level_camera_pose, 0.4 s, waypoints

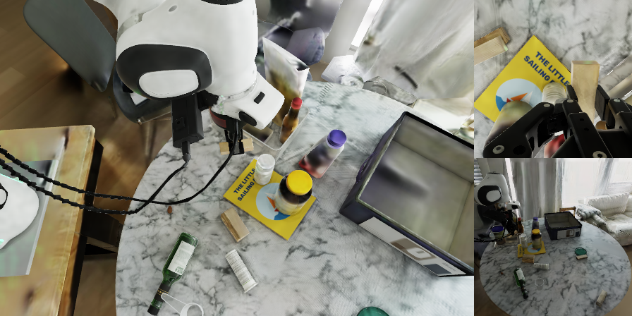R -3 500 288, 3 100 1, -15 0 99, 25. Camera 661, 0 89 45, 100 0 0
R499625322503600501485500599025

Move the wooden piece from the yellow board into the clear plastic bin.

R516631345500600500482500598000
